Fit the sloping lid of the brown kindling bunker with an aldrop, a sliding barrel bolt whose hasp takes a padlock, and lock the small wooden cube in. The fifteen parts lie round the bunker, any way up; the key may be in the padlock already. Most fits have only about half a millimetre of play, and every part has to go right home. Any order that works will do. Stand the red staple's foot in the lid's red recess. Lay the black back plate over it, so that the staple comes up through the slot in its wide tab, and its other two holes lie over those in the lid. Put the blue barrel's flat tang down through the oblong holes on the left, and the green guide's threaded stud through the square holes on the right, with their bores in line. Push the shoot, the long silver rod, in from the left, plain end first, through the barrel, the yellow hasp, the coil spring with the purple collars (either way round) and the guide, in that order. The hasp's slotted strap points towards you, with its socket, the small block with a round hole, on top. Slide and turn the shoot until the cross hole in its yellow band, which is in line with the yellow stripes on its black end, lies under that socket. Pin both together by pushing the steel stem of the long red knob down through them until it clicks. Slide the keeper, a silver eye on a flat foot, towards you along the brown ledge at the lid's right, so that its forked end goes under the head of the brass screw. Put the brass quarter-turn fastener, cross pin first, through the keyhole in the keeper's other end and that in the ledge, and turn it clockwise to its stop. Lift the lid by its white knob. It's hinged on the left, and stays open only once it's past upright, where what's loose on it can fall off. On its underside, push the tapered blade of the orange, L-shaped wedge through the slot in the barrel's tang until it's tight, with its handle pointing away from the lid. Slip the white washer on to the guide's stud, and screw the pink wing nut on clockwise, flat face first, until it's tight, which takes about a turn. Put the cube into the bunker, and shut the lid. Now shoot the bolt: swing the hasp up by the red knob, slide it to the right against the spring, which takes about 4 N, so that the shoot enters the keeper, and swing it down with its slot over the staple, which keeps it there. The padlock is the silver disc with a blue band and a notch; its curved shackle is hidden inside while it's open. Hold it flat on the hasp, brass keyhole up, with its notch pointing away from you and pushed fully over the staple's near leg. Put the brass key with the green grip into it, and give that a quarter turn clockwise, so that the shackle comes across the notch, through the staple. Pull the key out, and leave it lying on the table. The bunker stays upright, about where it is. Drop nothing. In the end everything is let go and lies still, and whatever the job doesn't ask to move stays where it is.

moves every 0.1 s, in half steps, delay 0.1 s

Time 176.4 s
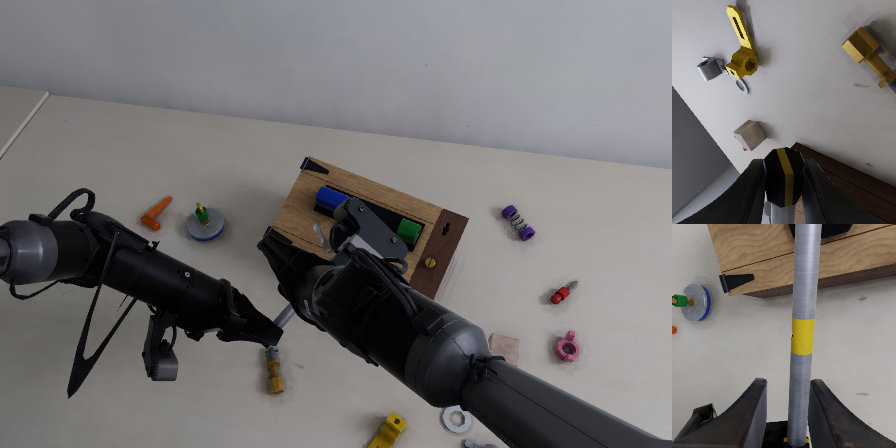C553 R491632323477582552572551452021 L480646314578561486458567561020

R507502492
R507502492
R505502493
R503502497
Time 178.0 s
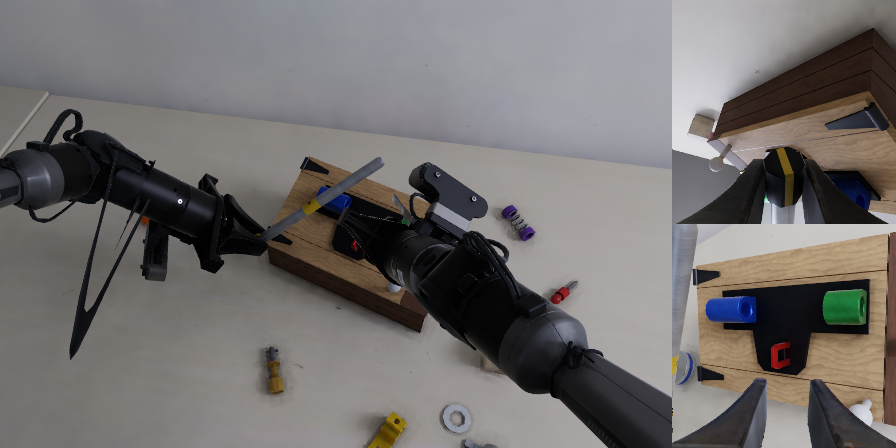C553 R521628340483566573587545479021 L472642351571570506485507599020

R642500533558454455500 L426494634572538530490
R625502494558448455500 L418494632569538534490
R609504466556446455500 L413494629567536537490
R576498435554448464500 L408492624564536540490
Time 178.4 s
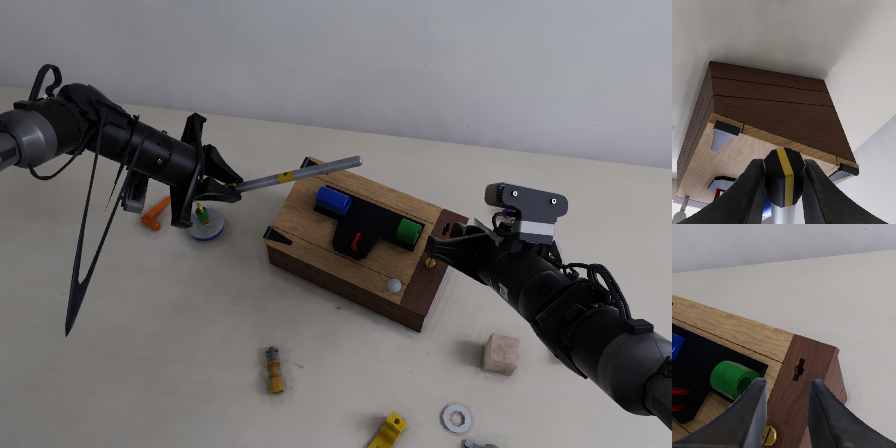C553 R545631341477549584596524512021 L460640373562576520508468594020

R549496416551448471500 L405492621562534542490
R522486411545454480500 L414496604553528540490
R505480417540462487500 L425500588547524537490
R494478434532472495500 L467514556530516524490
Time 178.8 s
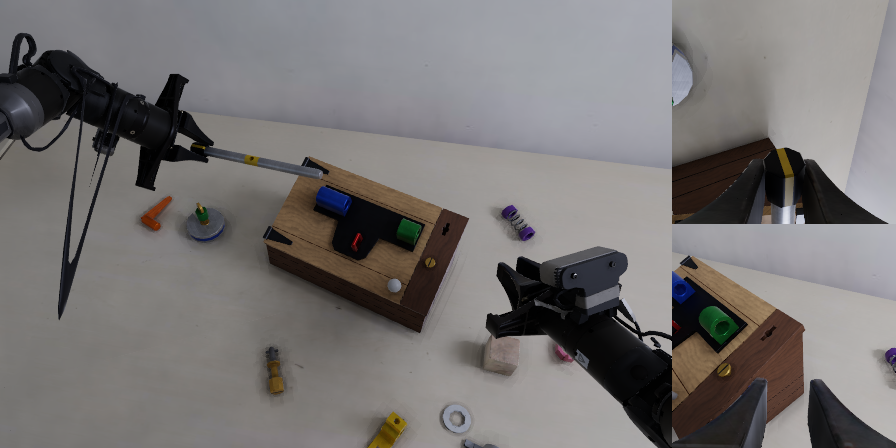C553 R553632327461533586592505539021 L447639389552579533532446578020

R491478449524480499500 L501524535517508515490
R494482471515488501500 L514526519510502508490
R495486487509492502500 L521524514507502505490
R497490497505496503500 L514518509505500503490
